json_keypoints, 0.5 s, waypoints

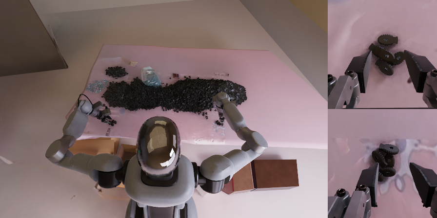R 529 -437 53, 0 -23 -97, -100 2 0, 41. L 503 430 41, 18 -37 -91, -90 -43 -1, 44. Camera -196 -27 1273, 56 3 -83, 5 -100 0
{"right": {"points": [529.3, -409.6, 169.8, 559.4, -438.1, 53.2, 498.8, -436.8, 53.0]}, "left": {"points": [481.8, 474.1, 150.9, 474.6, 416.4, 41.2, 532.1, 443.6, 41.6]}}

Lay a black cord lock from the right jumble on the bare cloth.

{"right": {"points": [540.3, -423.8, 167.7, 564.4, -451.2, 49.5, 506.1, -437.0, 49.6]}, "left": {"points": [481.1, 473.4, 150.6, 474.3, 415.9, 40.9, 530.7, 442.6, 41.2]}}
